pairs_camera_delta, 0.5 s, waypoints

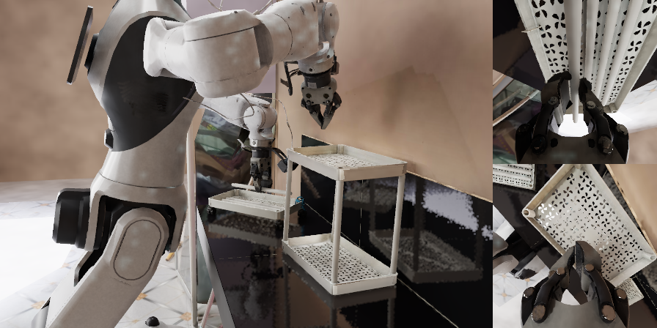R 182 -94 1017, 22 76 61, 91 6 -41, 0. L 49 86 1484, 0 98 18, -60 15 -78, 10. Camera 448, 0 -98 -19

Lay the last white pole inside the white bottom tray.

R: position x=+20 y=+24 z=-135 rotation rx=+1.0 ry=+14.5 rz=+3.7 | L: position x=+0 y=+0 z=+1 rotation rx=+0.2 ry=+0.1 rz=+0.1 grip=-10
